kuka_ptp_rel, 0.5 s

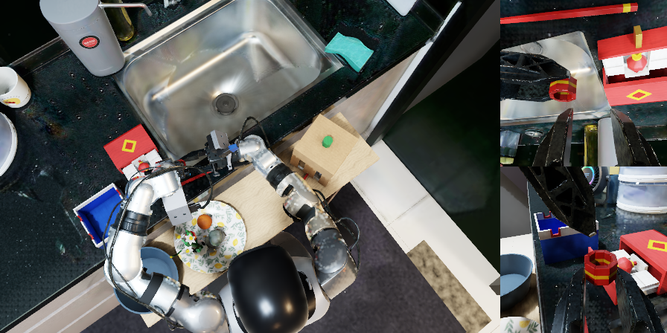R joints -62 -8 30 58 45 -9 64, 355 95 91, 7 100 5, 100 -6 -1, 23. L joints -111 61 -86 14 11 -51 -72, 345 127 132, 47 -1 -88, 1 100 -1, 31. Camera 4 45 1070, 29 -10 -95, -33 -95 0

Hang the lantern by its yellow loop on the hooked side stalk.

R: GRIP(0.0)
L: PTP_REL {A1 5.92, A2 -3.03, A3 -0.89, A4 13.40, A5 9.79, A6 -2.41, A7 7.61}
L: GRIP(29.8)
